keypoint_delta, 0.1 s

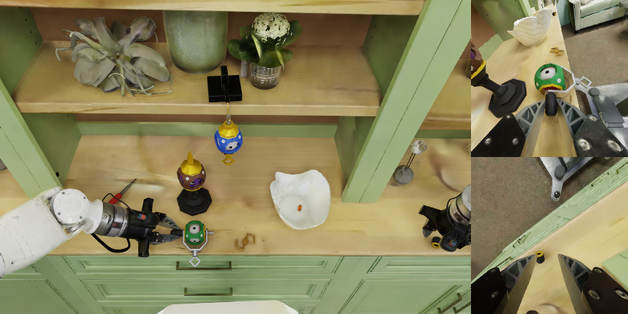R 532 833 448, 5 99 14, -82 -4 58, 38. L -141 879 476, 75 63 18, 2 26 -97, 17. Camera 909, 2 76 65, 100 -2 0

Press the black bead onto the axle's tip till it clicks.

R510501503509499500499501501 L500500500500497514500504486
